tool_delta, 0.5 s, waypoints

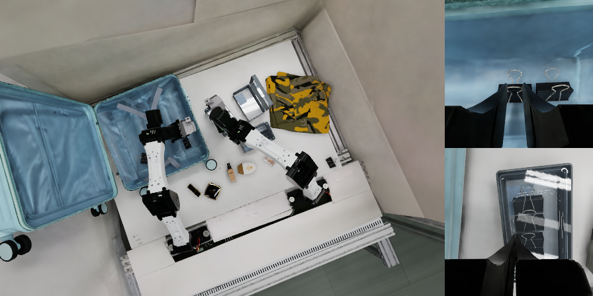R -19 980 202, -40 78 48, 82 7 57, 0. L -181 1003 158, 61 75 27, 31 9 -95, 19. Camera 1061, 0 100 8, 100 0 0

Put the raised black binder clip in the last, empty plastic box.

R534513428525524551539 L570500416527506522485
